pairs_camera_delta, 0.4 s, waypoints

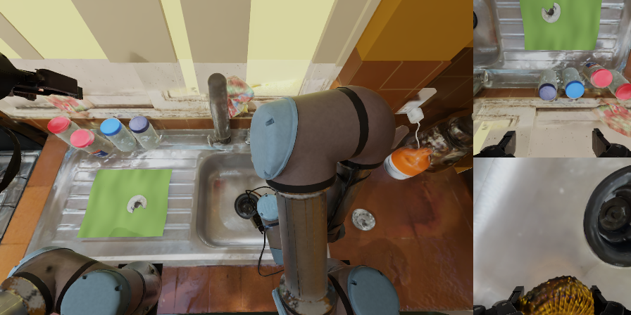R 166 230 880, 23 29 93, -51 -77 37, 77. L -360 -128 418, -1 -7 100, -100 1 -1, 88. Camera 754, 1 -44 -90

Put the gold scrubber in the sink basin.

R: position x=+0 y=+2 z=+6 rotation rx=+0.1 ry=+0.0 rz=+0.0 grip=-14 | L: grip=+1
